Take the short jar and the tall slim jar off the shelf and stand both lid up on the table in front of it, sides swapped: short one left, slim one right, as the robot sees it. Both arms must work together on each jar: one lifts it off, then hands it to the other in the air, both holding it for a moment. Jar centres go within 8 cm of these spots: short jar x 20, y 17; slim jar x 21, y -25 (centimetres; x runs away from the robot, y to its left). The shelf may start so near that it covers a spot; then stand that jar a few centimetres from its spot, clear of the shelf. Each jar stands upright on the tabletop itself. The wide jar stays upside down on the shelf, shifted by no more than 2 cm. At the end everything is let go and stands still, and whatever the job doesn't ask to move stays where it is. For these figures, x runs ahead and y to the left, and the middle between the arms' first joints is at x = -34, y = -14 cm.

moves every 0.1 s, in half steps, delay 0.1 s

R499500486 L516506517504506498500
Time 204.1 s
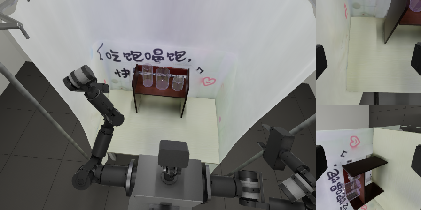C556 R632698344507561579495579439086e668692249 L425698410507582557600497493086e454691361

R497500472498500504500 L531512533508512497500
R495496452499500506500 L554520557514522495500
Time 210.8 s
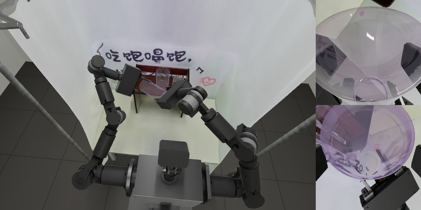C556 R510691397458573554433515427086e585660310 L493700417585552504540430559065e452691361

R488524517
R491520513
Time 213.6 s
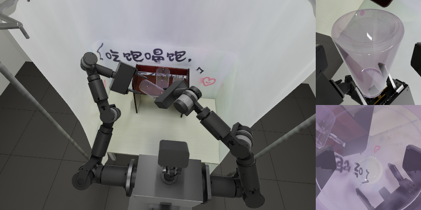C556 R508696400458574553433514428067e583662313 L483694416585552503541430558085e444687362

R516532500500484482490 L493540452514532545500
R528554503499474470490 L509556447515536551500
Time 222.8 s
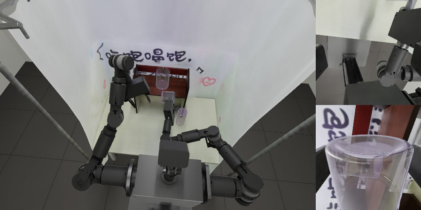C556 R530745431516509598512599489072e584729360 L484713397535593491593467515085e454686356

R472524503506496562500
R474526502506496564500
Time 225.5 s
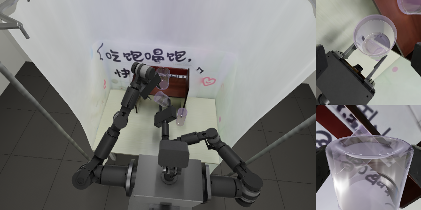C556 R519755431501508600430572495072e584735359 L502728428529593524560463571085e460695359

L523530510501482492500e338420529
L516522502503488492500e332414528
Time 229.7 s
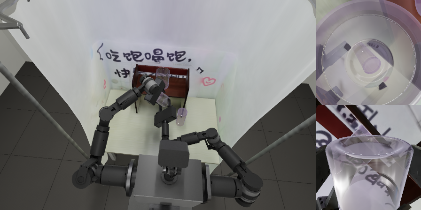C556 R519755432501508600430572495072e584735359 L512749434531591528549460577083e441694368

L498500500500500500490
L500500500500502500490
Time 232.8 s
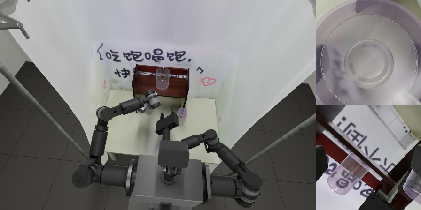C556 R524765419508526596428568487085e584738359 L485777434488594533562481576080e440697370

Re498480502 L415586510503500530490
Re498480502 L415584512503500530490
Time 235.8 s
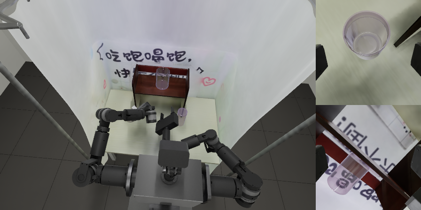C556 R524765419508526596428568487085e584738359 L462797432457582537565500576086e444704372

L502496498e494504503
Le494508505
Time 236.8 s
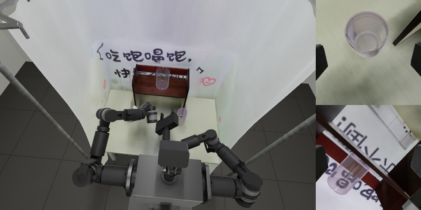C556 R524765419508526596428568487085e584738359 L463795431457582537565500576086e443703372

hold
hold
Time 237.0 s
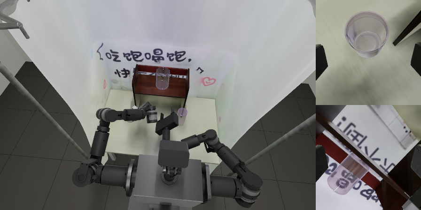C556 R524765419508526596428568487085e584738359 L463795431457582537565500576086e443703372

hold
hold
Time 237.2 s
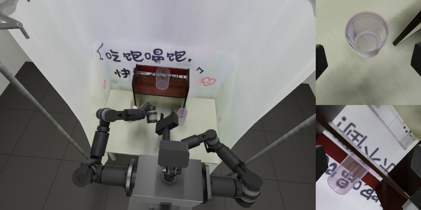C556 R524765419508526596428568487085e584738359 L463795431457582537565500576086e443703372

hold
hold
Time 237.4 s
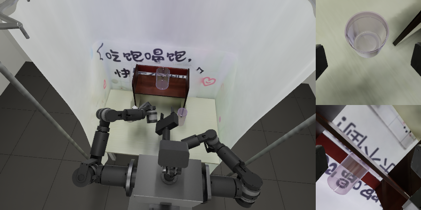C556 R524765419508526596428568487085e584738359 L463795431457582537565500576086e443703372

done
